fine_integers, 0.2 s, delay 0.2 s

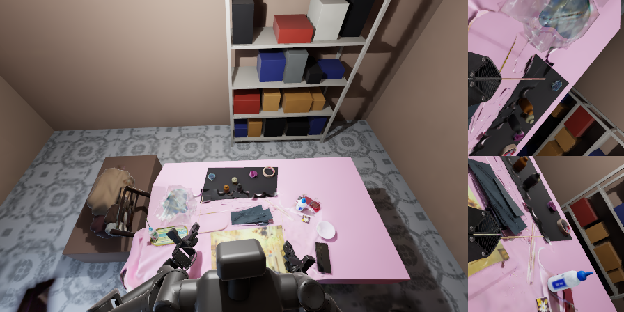R 255 -289 163, 90 3 -43, -18 -88 -44, 2. L 371 229 204, 84 -14 -52, 23 -78 58, 2. Camera -64 6 1385, 62 -1 -78, -3 -100 -2
25519,-28858,16324,-23704,5663,-14922,176,37051,22895,20358,23145,6924,12227,183

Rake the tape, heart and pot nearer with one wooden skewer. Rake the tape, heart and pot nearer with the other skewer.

36022,-24461,21559,-22487,8173,-12461,0,49218,21328,26123,21634,10803,9215,0
